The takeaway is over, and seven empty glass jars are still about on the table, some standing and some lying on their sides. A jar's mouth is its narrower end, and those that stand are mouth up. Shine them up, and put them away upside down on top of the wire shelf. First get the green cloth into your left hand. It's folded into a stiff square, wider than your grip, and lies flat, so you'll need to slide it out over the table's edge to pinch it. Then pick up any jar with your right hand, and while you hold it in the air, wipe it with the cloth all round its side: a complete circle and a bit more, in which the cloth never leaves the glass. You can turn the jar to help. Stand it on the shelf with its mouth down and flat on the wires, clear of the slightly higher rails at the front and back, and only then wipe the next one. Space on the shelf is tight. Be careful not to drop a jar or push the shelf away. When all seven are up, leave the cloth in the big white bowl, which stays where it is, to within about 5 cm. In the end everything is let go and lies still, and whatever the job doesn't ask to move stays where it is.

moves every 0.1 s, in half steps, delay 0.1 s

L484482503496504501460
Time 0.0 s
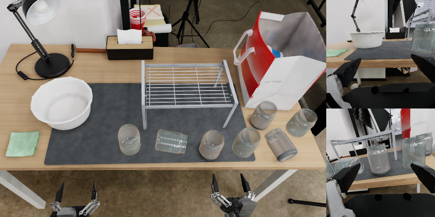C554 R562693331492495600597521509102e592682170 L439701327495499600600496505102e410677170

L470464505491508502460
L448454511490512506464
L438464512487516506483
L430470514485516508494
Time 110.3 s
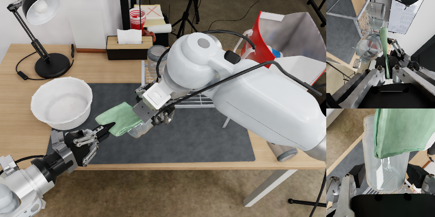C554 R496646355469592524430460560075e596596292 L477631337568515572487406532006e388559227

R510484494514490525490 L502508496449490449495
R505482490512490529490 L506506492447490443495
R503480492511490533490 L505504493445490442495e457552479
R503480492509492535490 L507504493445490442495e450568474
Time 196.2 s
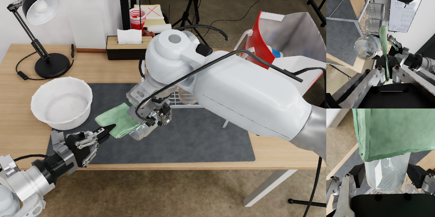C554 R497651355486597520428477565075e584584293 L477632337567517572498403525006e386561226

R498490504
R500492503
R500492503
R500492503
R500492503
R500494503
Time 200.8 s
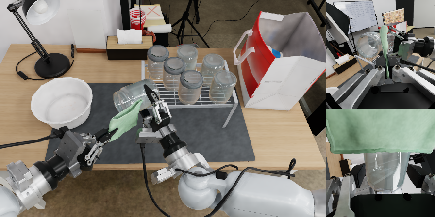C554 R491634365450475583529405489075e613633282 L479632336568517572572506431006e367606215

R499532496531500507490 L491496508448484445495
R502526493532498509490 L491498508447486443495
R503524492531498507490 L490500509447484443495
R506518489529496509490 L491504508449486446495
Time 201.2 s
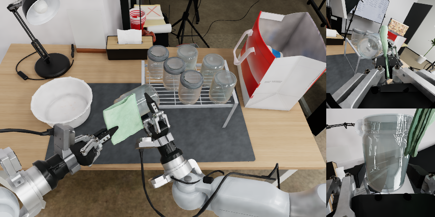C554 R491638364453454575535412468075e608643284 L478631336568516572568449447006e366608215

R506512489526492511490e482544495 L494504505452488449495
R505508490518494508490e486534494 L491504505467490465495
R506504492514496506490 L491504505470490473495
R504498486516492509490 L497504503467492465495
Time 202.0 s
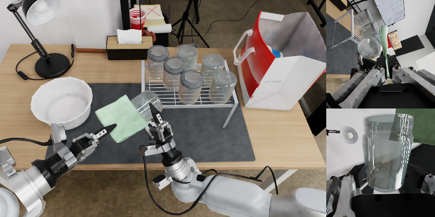C554 R493641361453433558546426451075e602653283 L478631336568516572535407488006e366609215

R500496494 L499506501
R498494494 L499506501
R498494494 L496506501
R498496494 L496506501
R499496496 L499506501
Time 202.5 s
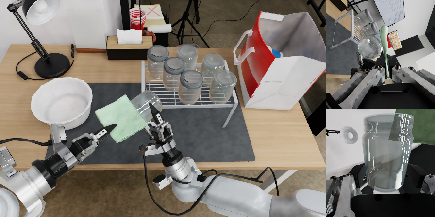C554 R493641361453433558546426451075e602654283 L478631336567516572534407488006e366609215

R499494496 L499506501
R499494496 L499504501
R499496496 L499504501
R499496499 L499504501
R499496499 L499504501
L497504500
L497506500
L499506501
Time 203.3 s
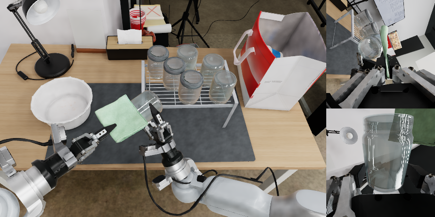C554 R493640360453433558546426451075e602654283 L478631337567516572534407488006e366609215

L499506501
L499506501
L497506500
L497506500
R502518514499504496490 L499506501
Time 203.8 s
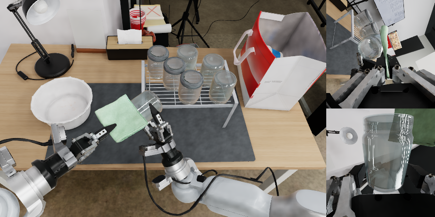C554 R493640360453433558546426451075e602654283 L478631337567516572534407488006e366609215

R507538529500506492490 L499506501
R510546545497514479490 L500506500
R518548556493520466490
R518534551494520463490 L503490497
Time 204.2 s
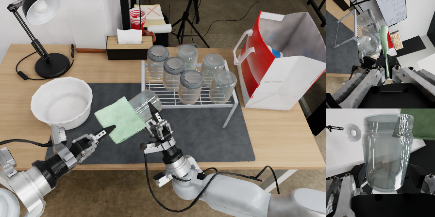C554 R493644365451437560537423449075e602653283 L477633337567518572535407490006e366609215

R517524546494518463490e533466492 L503488497
R515518541495516461490e533462492 L503490500
R520512541496516463490 L503494500
R519510539498514462490
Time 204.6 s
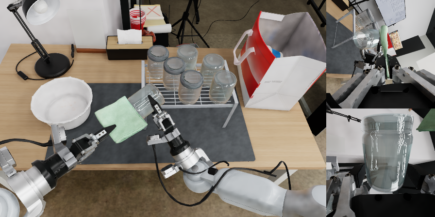C554 R495646373443451567510416447075e608644283 L477632337567517572535407489006e366609215

R519510537498512462490
R522510537501512462490
R521510535501514462490e522456491
R522510534501516462490e519462491
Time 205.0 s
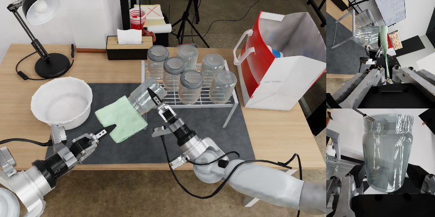C554 R496645379437466570484418446075e612632283 L477632337567517572535407489006e366609215

R525508534502516463490
R524508533505516463490
R525510531508518464490
R524512527508520466490e506478498
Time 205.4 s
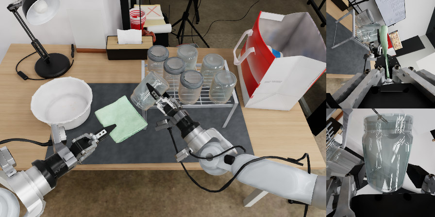C554 R498645383437479574459428444075e614623283 L477632337567517572535407489006e366609215

R521512524508520466490e503488497
R523512523507522469490
R524512521507524469490
R519514515507526469490e491488508
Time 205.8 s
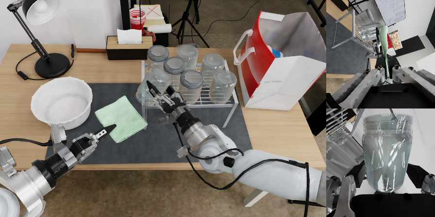C554 R500644387442487581437444446075e614618284 L477632337567517572535407489006e366609215

R519514512509526471490e490502509
R518516511509526474490
R516518509509528474490
R518514508509528474490e476504518
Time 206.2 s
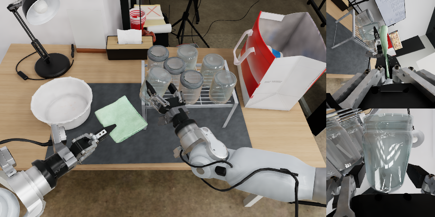C554 R501645388454491588419464454075e610615287 L477632337567517572535407489006e366609215

R518516508507528472490e479520516
R523520511504530475490
R518520511503528473490
R517522517503528470490e466516522
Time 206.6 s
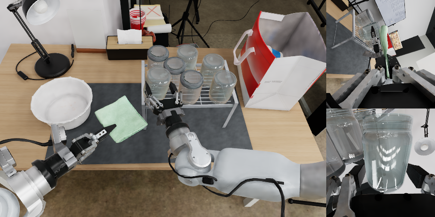C554 R502645389469492595407484468075e603615291 L477632337567517572535407489006e366609215

R520524522503528470490e465526521
R524536527501520486490
R520534522499510496490
R524536521499508499490
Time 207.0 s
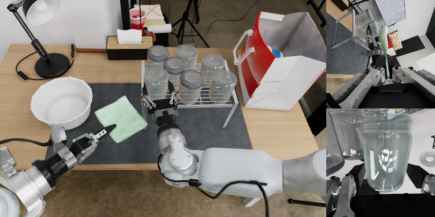C554 R501648391479493597402499479075e597618295 L477632337567517572535407489006e366609215

R522532518499506499490e503532497
R520532517e506536495
R526530517497506500490
R525526516497506500490
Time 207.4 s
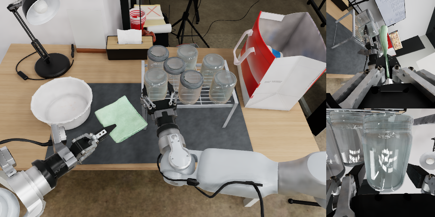C554 R501651393479493597402500479075e597622295 L477632337567517572535407489006e366609215

R525522513497508500490
R525522510497508500490
R521520508499506501490e506522495
R524518508e506520495
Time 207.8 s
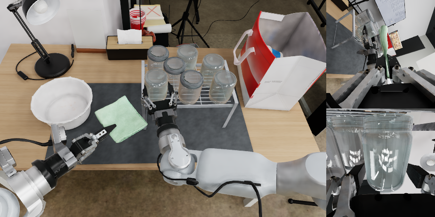C554 R501653394479493598402499479075e596623295 L477632337567517572535407489006e366609215

R525518510497506500490
R525516510499506499490
R524514508499506499490
R524514508499506499490
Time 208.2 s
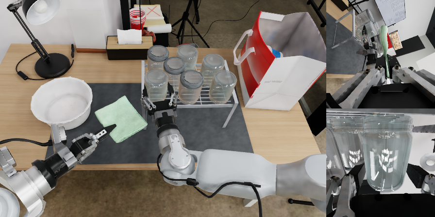C554 R502653394479493598402499479075e597625295 L477632337567517572535407489006e366609215

R518512505
R510508502
R504504502
hold
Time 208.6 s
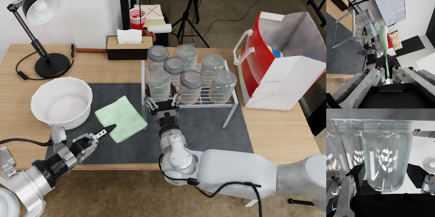C554 R504655395481494598402500481075e597625295 L477632337567517572535407489006e366609215

hold
hold
hold
R499500499500500500514
R500500497500500500513
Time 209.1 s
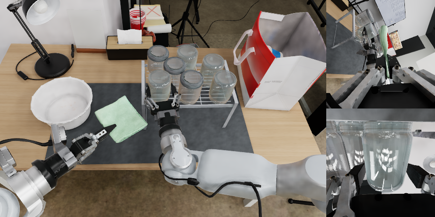C554 R504655395482494598402500481075e597625295 L477632337567517572535407489006e366609215

R500498497500500500512
hold
R504484480
R506468462e526498485
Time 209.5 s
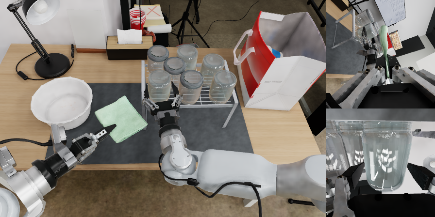C554 R505655394482494598402500482087e598625294 L477632337567517572535407489006e366609215

R506450444e535492479
R508446434
R503452441
R501460453
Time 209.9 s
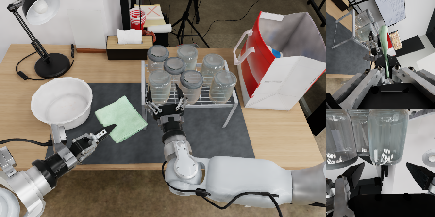C554 R507646384482494598402500482087e603623291 L477632337567517572535407489006e366609215

R501480475
R501492489
hold
hold
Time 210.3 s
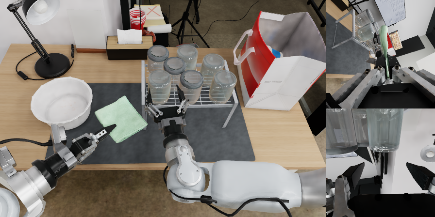C554 R507642380482494598402499481087e606621290 L477632337567517572535407489006e366609215

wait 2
L484508512501502510495
L467518524503504519495
L447522539504504526495
L441526545504504529495
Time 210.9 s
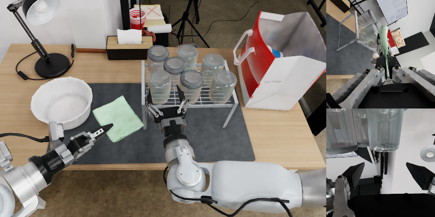C554 R507642379482494598402500481087e606621290 L474634339568522571542410487006e366608215

L447520542506502524495
L448522541506504524495
L445528541504506529495
L450526537503504524495
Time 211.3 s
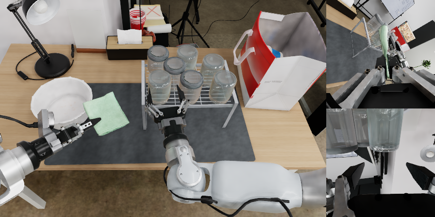C554 R507642379482494598402500482087e606621290 L464639347565531569558420481006e367603218

L451526538503506524495
L447532539504508529495
L450524537503504524495
L453524537504506523495
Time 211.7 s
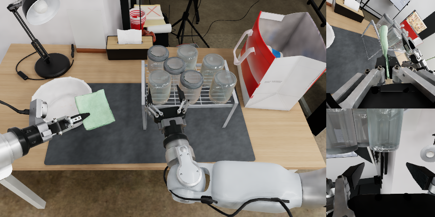C554 R507642379482494598402500482087e606621290 L455644354562541567570433476006e369594223

L450528540507512529495
L454524533504508523495
L454524536504506523495
L450530540505512530495
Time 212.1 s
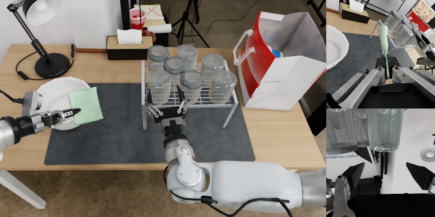C554 R507642379482494598402500482087e606621290 L447648360559548564578446468006e372588229

L459522532504508523495
L457522533504508523495
L453530537507514529495e530462546
L461518532506508522495e523468535
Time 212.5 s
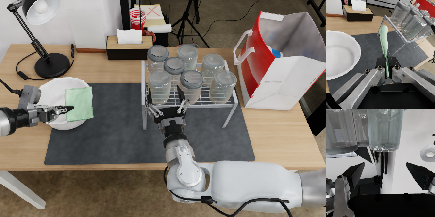C554 R507642379482494598402500482087e606621290 L439653366555556562583463459006e375583236

L459524529504508523495
L456530534507514529495
L448532544509514535495
L447534542509514535495
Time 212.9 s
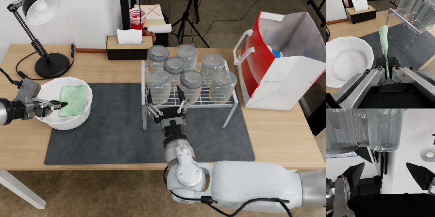C554 R507642379482494598402500482087e606621290 L431658373550563560584481450006e381578244

L454532538509516535495
L455532537509516535495
L461530535509516535495
L464530532511516536495
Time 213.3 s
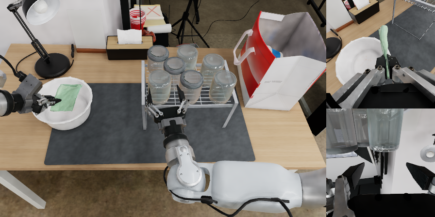C554 R507642379482494598402500482087e606621290 L423664380541569559579505439006e386575253

L470528529512514535495
L474526528512514535495
L482526522511514536495
L486524520512512535495
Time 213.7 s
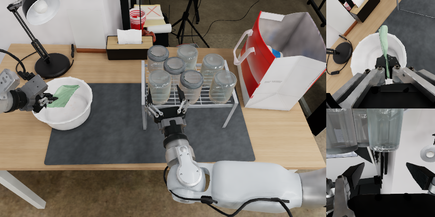C554 R507642379482494598402500482087e606621290 L418669386529573562567530433006e392573259

L491524516511512536495
L492526515509512537495
L495524515508512536495
L495528515508512536495
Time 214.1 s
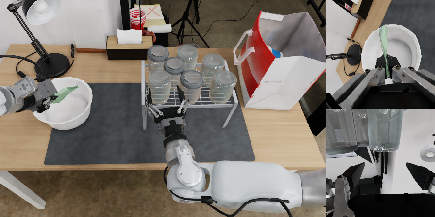C554 R507642379482494598402500482087e606621290 L416672391516573566551551431006e398570264

L493530517504512537495
L493532517502512538495
L489532521502512538495
L487538522501510537495
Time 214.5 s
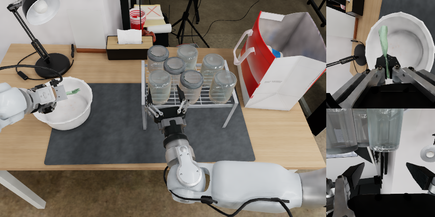C554 R507642379482494598402500482087e606621290 L415678395502573568529564429006e406569270

L487548525500508530495
L492550524499506520495
L489546521499502514495
L490534519501502510495
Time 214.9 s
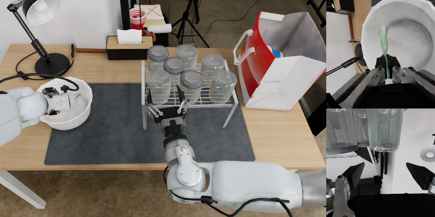C554 R507642379482494598402500482087e606621290 L414687399493573568513568428006e414572278

L494528514
L494524511
L497518508
L500514508
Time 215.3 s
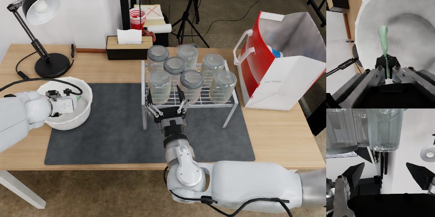C554 R507642379482494598402500482087e606621290 L413693401491573568511568428006e416576282

L500512508
L500514508
L498512507
L500510506
